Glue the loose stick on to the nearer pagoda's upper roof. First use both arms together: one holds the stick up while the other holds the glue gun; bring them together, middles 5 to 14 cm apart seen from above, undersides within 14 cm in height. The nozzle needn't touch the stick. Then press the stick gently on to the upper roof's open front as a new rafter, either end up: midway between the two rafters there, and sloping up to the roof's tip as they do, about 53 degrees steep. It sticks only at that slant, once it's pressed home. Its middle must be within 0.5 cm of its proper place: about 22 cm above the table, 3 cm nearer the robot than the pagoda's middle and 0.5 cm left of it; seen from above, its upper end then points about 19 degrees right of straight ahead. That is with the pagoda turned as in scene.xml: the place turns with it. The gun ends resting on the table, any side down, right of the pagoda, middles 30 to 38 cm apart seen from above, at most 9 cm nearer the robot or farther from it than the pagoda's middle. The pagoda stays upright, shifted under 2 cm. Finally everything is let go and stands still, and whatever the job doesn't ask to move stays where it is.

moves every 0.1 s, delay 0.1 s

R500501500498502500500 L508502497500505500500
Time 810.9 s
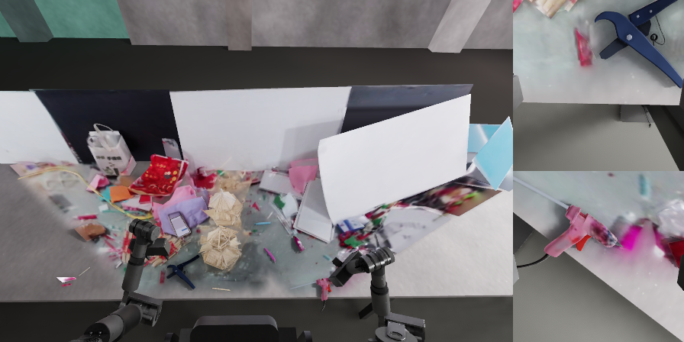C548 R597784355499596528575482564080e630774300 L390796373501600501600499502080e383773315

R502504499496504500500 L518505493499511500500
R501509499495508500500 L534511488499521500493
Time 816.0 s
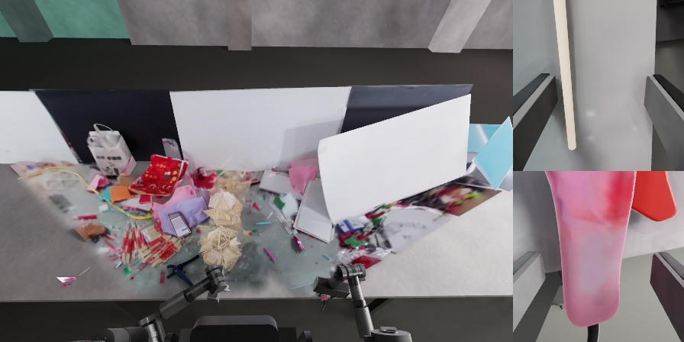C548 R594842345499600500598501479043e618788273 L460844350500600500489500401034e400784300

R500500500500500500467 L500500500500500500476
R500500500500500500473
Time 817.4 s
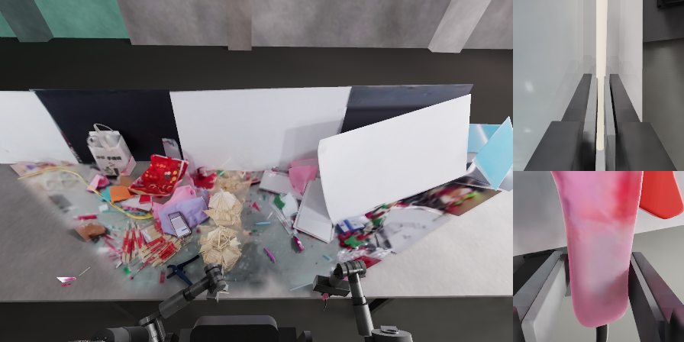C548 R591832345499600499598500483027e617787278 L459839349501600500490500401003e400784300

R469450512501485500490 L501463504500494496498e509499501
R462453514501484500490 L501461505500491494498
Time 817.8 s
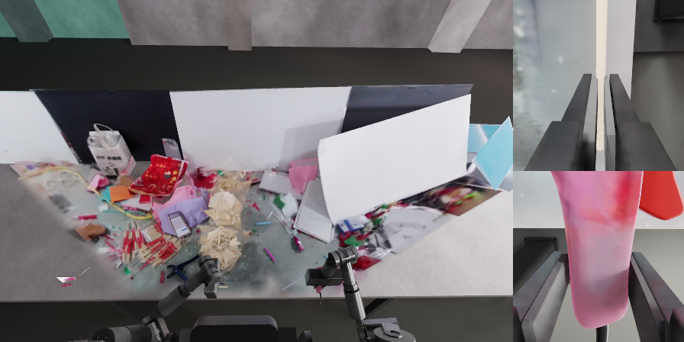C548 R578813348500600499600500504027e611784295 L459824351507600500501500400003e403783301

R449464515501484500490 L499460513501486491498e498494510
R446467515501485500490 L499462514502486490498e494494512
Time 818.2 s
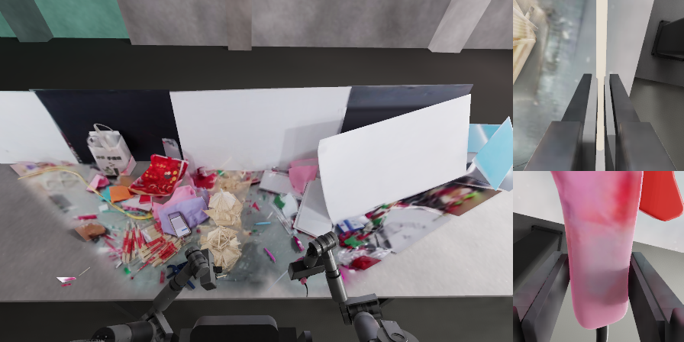C548 R557798352500600499596501527027e596777313 L458807356520598505523500403003e403781305

R441473517501485500490 L496464521503484491498
R439475515501485500490 L496465524504483490498e494494511
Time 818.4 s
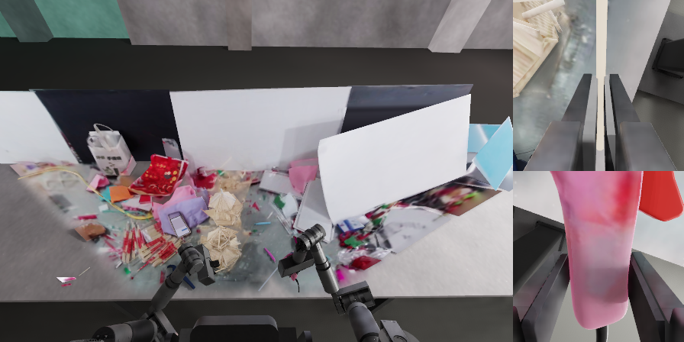C548 R545793355500600499593501537027e589771320 L457800360525596509534500406003e404780306

R440478514500486500490 L496468526505482490498e489494511
R439481513500485500490 L491472529506481491498
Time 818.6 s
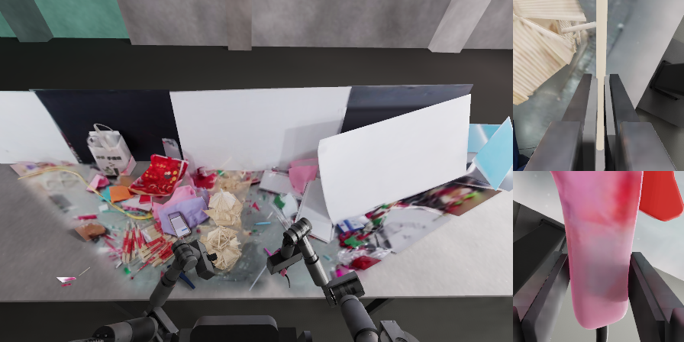C548 R533788358500600499588501547027e580766326 L456793365530594516547500411003e404779308

R439483514501485501490 L492474531507481490498
R439485513501486501490e461467516 L492480531508481490498
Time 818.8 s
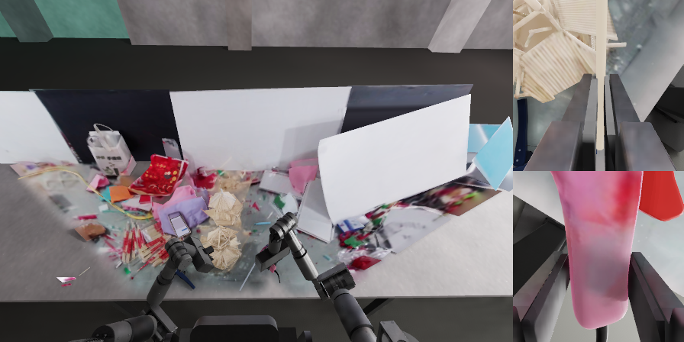C548 R520785361500600499583501556027e571760329 L454787372534591525559501419003e403778308

R440488512500486500490e461465514 L492486530508480491498e489504495
R442490513500485499490 L493492524507483493498e486504495
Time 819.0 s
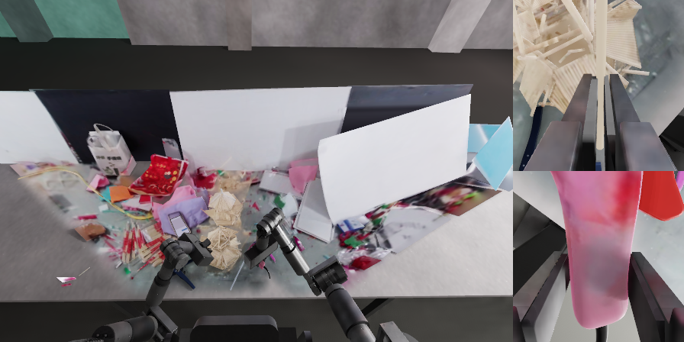C548 R508783364499600499577501564027e563753332 L453783379536586537571501429003e403779308

R444491512500486499490 L492496519506487496498
R460494507500491500490 L496499512503491497498
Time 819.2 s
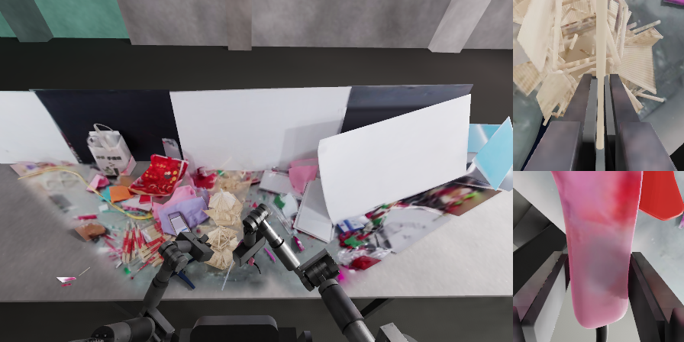C548 R496781366500600499569501572027e555746334 L451781384535582545579501439003e400780306

R473495504501494500490 L498501507502495498498
R488498502500497500490 L499501504501498499498e491501500
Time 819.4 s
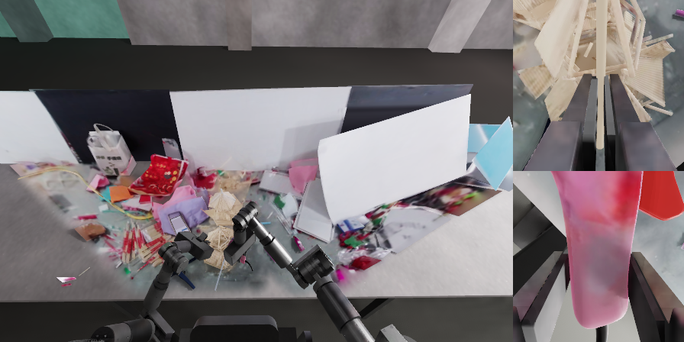C548 R488780368500600499565501576027e549741334 L450780387533580549582501443003e400781305

R496499500 Le491500502
L498501500
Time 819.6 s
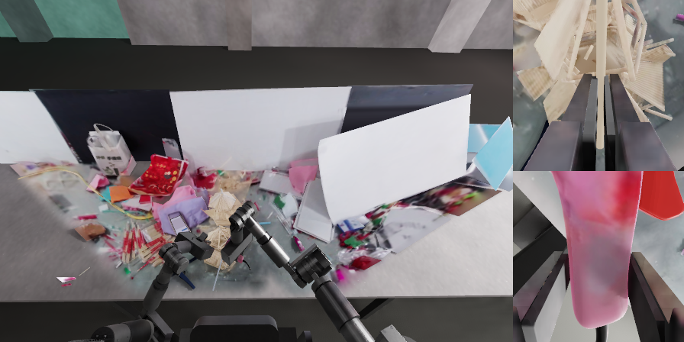C548 R486780368500600499563501577027e548740334 L450781387534580550583500444003e399781305

hold
hold
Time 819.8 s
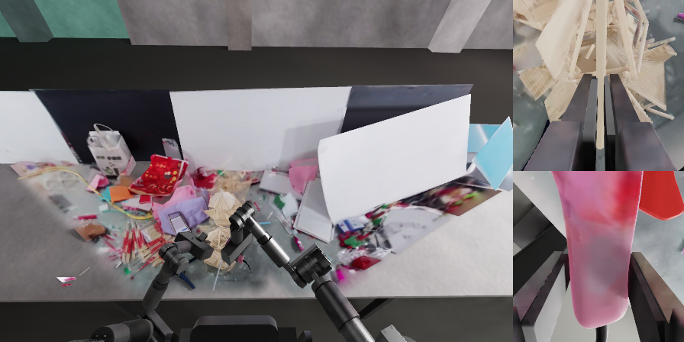C548 R486780368500600499563501577027e548740334 L450781387533580550583500444003e398781305

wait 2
R512500503 L501501501502500498498
R524501506 L502503502504500497498
R541506512 L502509502508500493498
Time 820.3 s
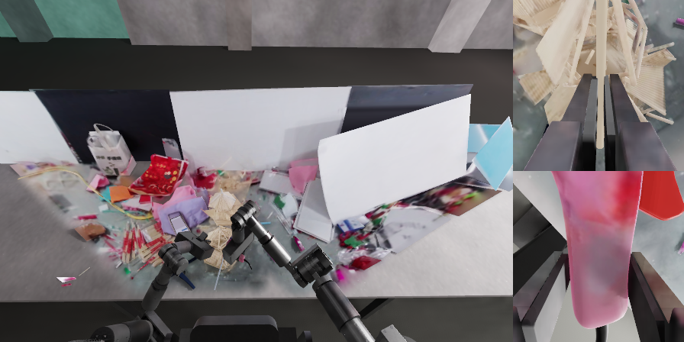C548 R489780369500600500563501578027e550741335 L451781388535578552583500444003e398782303

R552509515 L503513503513501490498e479520455
R558514517 L501519501511501491498e479518453
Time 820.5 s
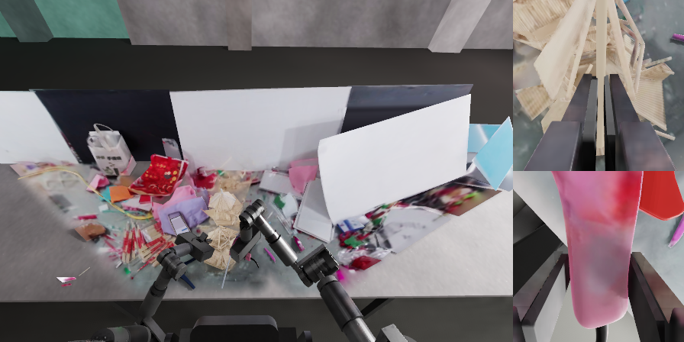C548 R498781371499600500562501578027e557744336 L452781390540570558582500443003e395785297

R557518517e539523498 L502518501508501493498
R556522516e537523494 L502517502504500497498
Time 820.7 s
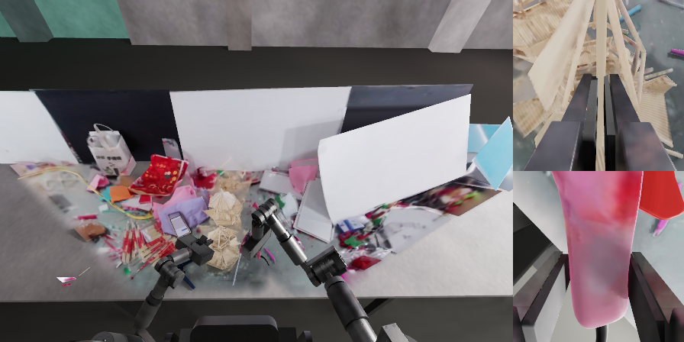C548 R509784375499600500562501578027e566748337 L453784391545562564582499443003e392788288

R553525514 L502514503501500499498
R551528513 L503509503
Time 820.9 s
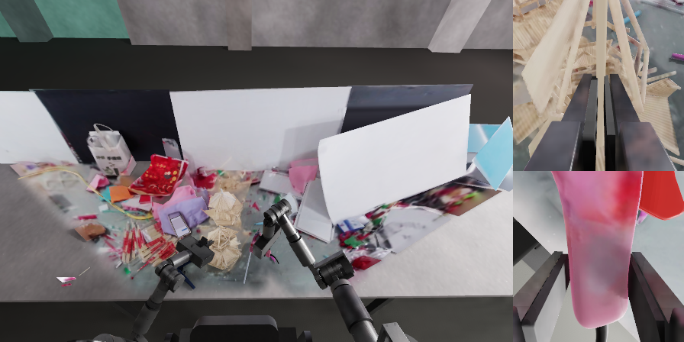C548 R521788378500600500562501578027e573753336 L453787391547560565582499443003e391789283

R549530512 L503506503
R546534512 L503504503
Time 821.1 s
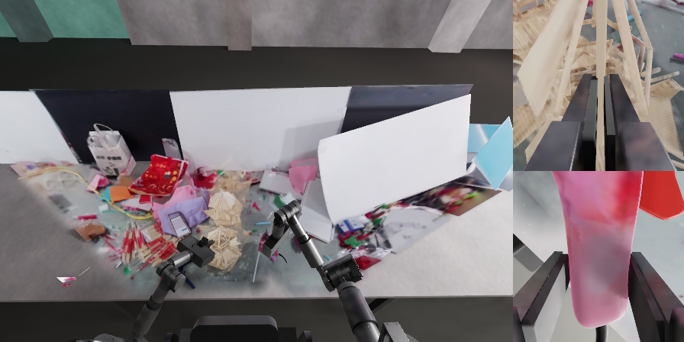C548 R531794381499600500563501578027e581756335 L454789392547559565582499442003e391790283

R546539512e528520484 L503503504
R543542509e524520482 L502503503
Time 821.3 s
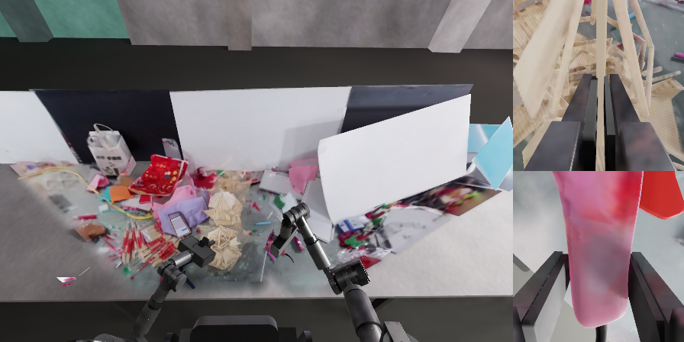C548 R539801385499600500562500578027e588760333 L454790393547560565582499442003e391790283

R537544507 L502502503
R533549506 L501502502
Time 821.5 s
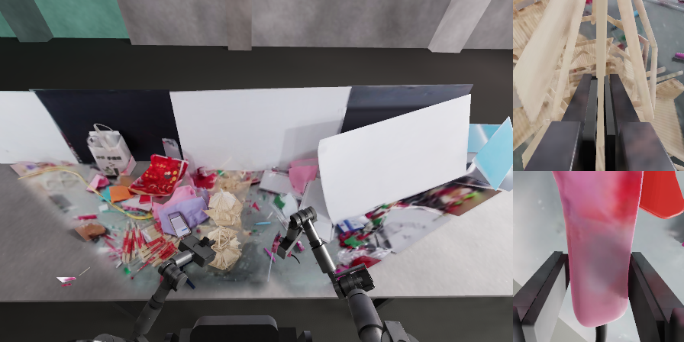C548 R548810387499600500563500578027e593763329 L455791393547560565582499443003e391790283

R530552504 L501502502
R521552501 L501502502
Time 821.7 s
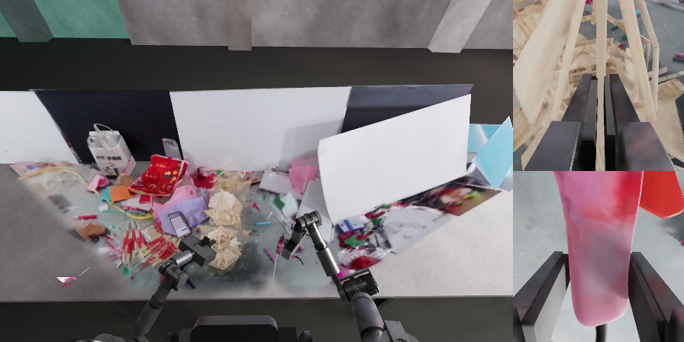C548 R554820389499600500563500578027e597766326 L455791394547560565582499443003e391790283

R514551499 L501502502
R507537499 L502501501
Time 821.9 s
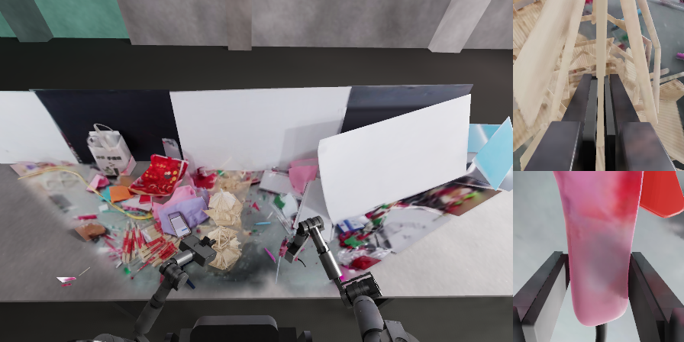C548 R558831390499600500563500578027e599769323 L455791394547560565582499443003e391789283

R503524498 L502501501e495499502
R500514499 L501501501e494499502
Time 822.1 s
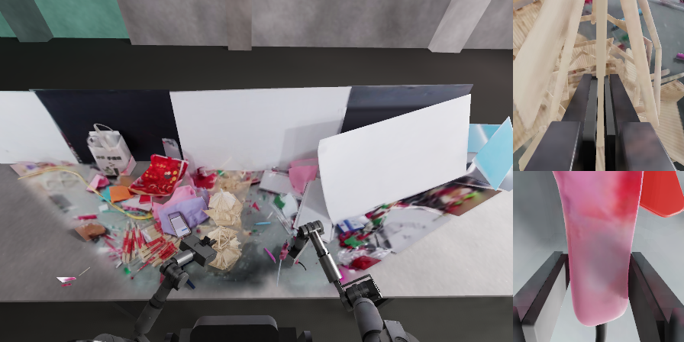C548 R559838390499600499563501577027e599770322 L456791394547560565582499443003e391789284

R500509499 L500501501
R499505499
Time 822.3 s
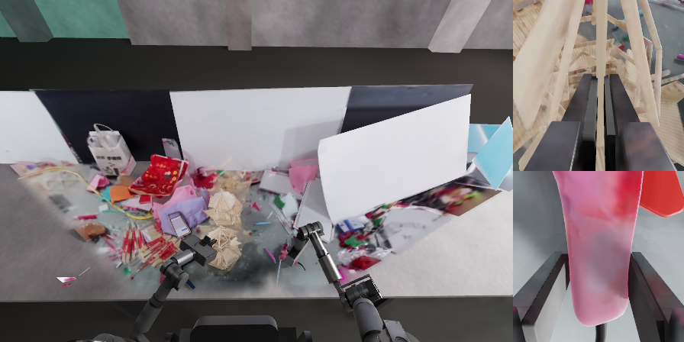C548 R559840390499600500563501577027e598771321 L456792395547560565582499443003e390789284

hold
hold
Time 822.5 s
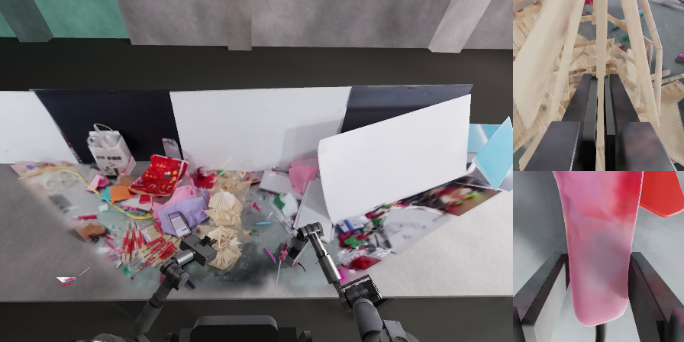C548 R559841390499600499563501577027e598771321 L456792395547560565582499443003e390789284

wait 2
R500500500500500500525 L500500500500500500514
R500500500500500500525 L500500500500500500506
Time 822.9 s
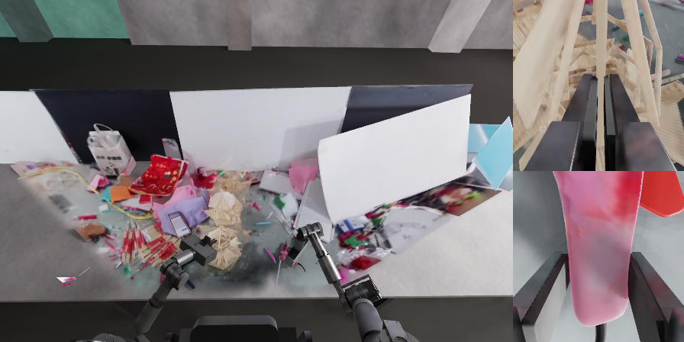C548 R559841390499600499563501577031e598771321 L456792395547560565582499443006e390789284

R500500500500500500517
hold
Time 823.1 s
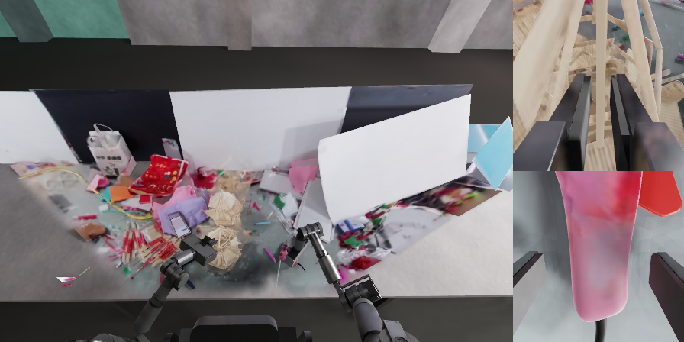C548 R559841390499600499563501577051e598771321 L456792395546560565582499443008e390789284

hold
hold
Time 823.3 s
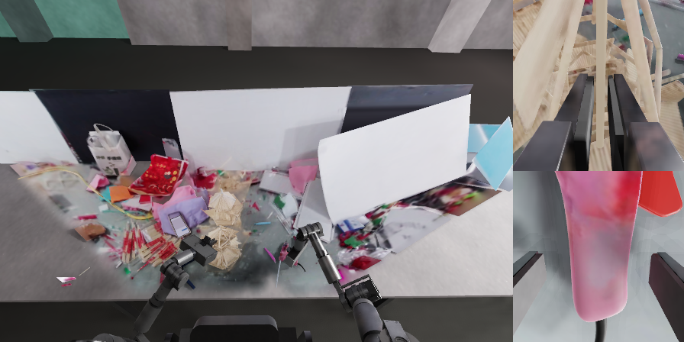C548 R559841390499600499563501577051e598771321 L456792395547560565582499443007e390789284

hold
R500490500 L498497497
R500480500 L495494495
R500464501 L491485489493500506500
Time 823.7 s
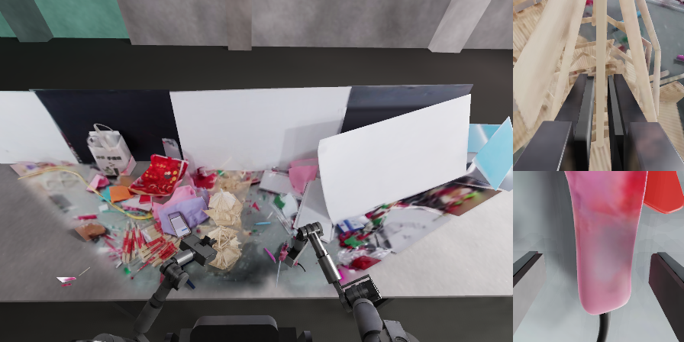C548 R559839389500600499563501578051e598770322 L455791394547559566582499443007e390789285

R501451502 L488477484486500511500
R500459504 L493470492490500509523
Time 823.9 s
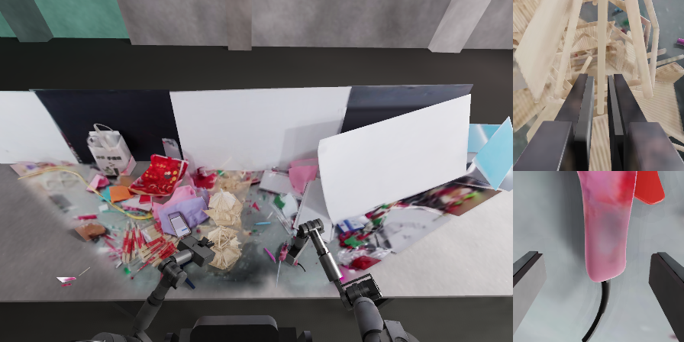C548 R559831389500600498563501578051e599769323 L452790390542569559582499443007e391787290

R500471504 L495474496493500507523
R500485502 L498485498496501504507
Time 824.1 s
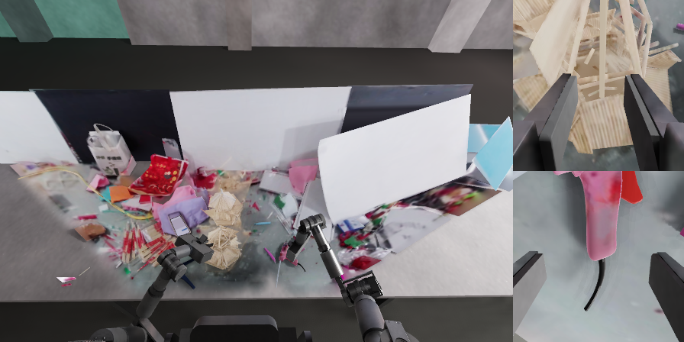C548 R559823389500600499563501578051e600767325 L450784388537576553582500443026e393784299

R500496502 L501492503
hold
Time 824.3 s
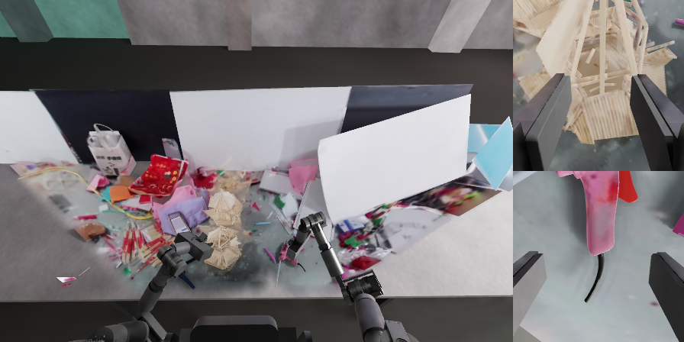C548 R559820390499600500562501578051e600766326 L450781388536577552582500443030e394781304

hold
hold
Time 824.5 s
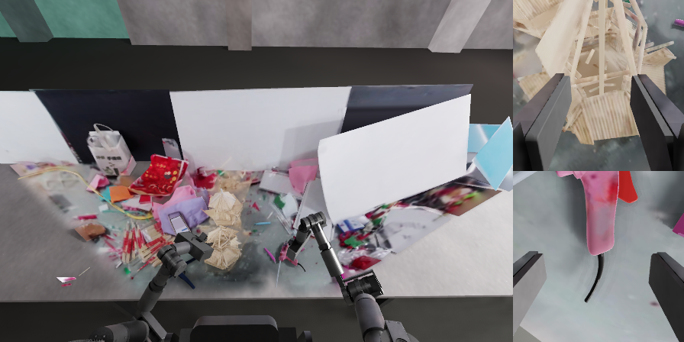C548 R559820390499600500562501578051e600766326 L450781388536577552582500443030e394781304

hold
hold
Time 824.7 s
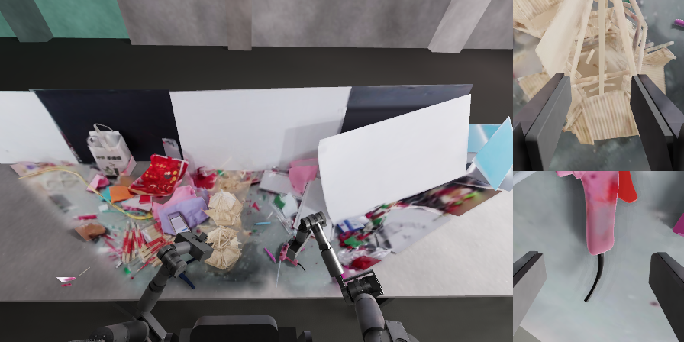C548 R559820390499600500563501578051e600766326 L450781388536577552582500443030e394781304

hold
hold
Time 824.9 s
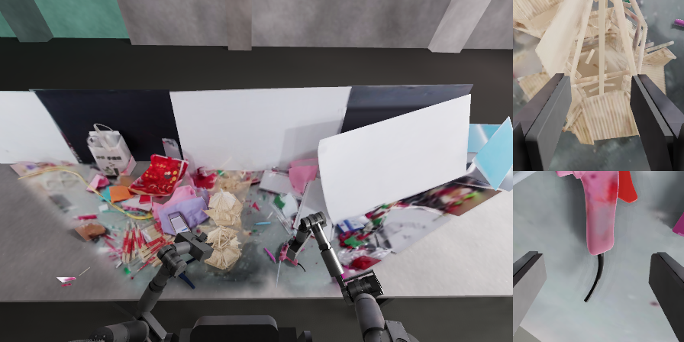C548 R559820390499600500563501578051e600766326 L450781388536577552582500443030e394781304

hold
hold
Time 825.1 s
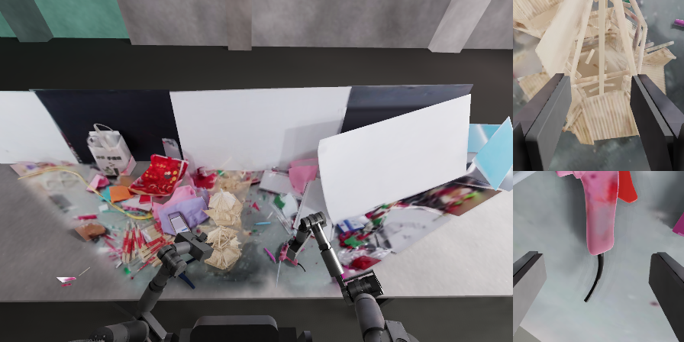C548 R559820390499600500563501578051e600766326 L451781388536577552582500443030e394781304

hold
hold
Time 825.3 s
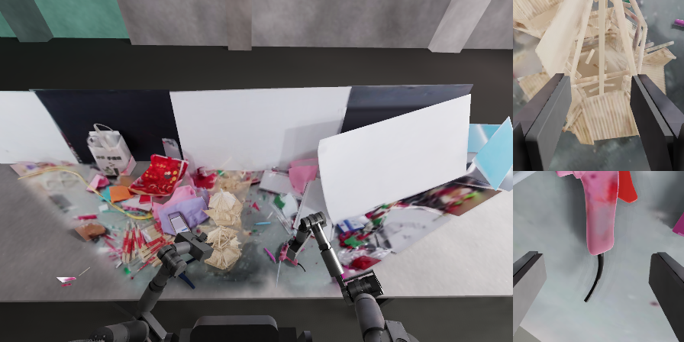C548 R559820390499600500563501578051e600766326 L451781388536577552582500443030e394781304

hold
hold
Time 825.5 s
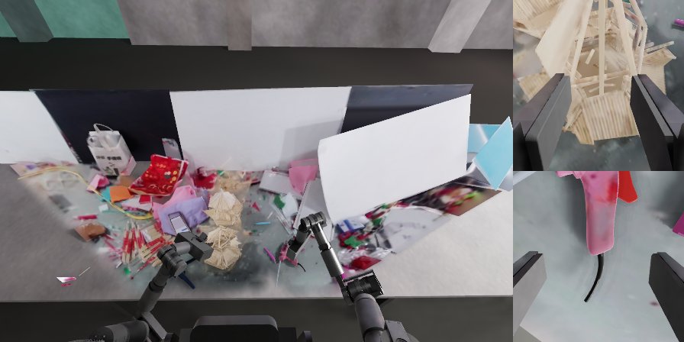C548 R559820390499600500563501578051e600766326 L451781388536577552582500443030e394781304

done
